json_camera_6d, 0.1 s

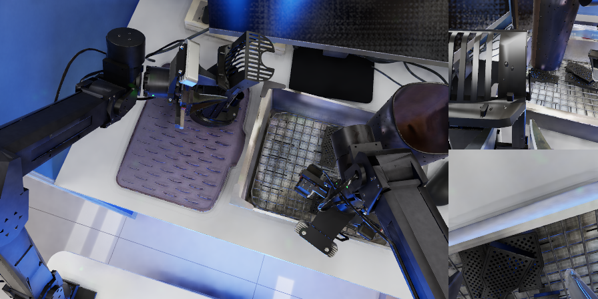R 207 110 685, 0 34 94, -82 -54 19, 88. L -8 -113 678, 98 8 18, -2 95 -31, 29. Camera 771, -1 -30 -96
{"right": {"position": [0.207, 0.110, 0.685], "rotation": [-0.576, 0.769, -0.277, -0.817, -0.543, 0.193], "gripper": 0.088}, "left": {"position": [-0.008, -0.113, 0.678], "rotation": [0.197, -0.298, -0.934, -0.019, 0.951, -0.308], "gripper": 0.029}}

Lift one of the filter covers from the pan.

{"right": {"position": [0.207, 0.109, 0.685], "rotation": [-0.576, 0.769, -0.276, -0.817, -0.543, 0.193], "gripper": 0.088}, "left": {"position": [-0.015, -0.114, 0.673], "rotation": [0.192, -0.286, -0.939, -0.032, 0.954, -0.297], "gripper": 0.030}}
